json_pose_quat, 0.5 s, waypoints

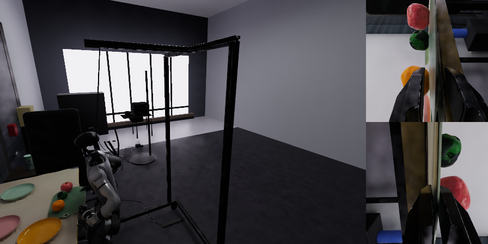R 126 -162 4, 95 32 0, 0 0 100, 5. L 124 44 8, 43 -90 -1, -1 0 -100, 20. Camera -40 1221 850, -42 -87 -26, -90 44 0
{"right": {"position": [0.126, -0.162, 0.004], "rotation": [0.414, 0.413, 0.572, 0.575], "gripper": 0.005}, "left": {"position": [0.124, 0.044, 0.008], "rotation": [0.154, -0.162, 0.690, -0.688], "gripper": 0.020}}

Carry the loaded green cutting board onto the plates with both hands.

{"right": {"position": [0.125, -0.160, 0.004], "rotation": [0.409, 0.409, 0.575, 0.578], "gripper": 0.000}, "left": {"position": [0.125, 0.044, 0.008], "rotation": [0.157, -0.163, 0.690, -0.688], "gripper": 0.012}}
